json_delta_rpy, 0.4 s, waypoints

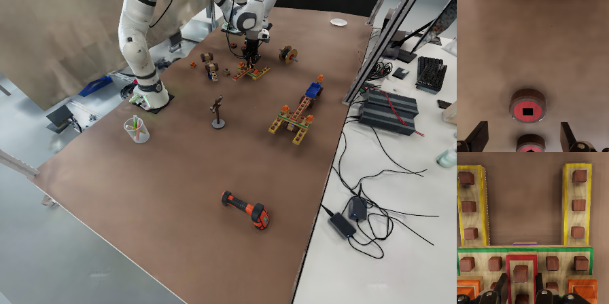R 360 -8 60, -1 -3 -100, 98 -22 0, 31. L 212 257 69, -41 0 -91, -1 -100 0, 75. Camera 821 -1087 765, -29 48 -83, 87 49 -2

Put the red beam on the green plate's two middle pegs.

{"right": {"position": {"x": -0.5, "y": -1.1, "z": -17.7}, "rotation": {"roll": 0.1, "pitch": 0.4, "yaw": -0.4}, "grip": 0.01}, "left": {"position": {"x": -0.1, "y": -0.1, "z": 0.0}, "rotation": {"roll": 0.1, "pitch": 0.0, "yaw": 0.0}}}
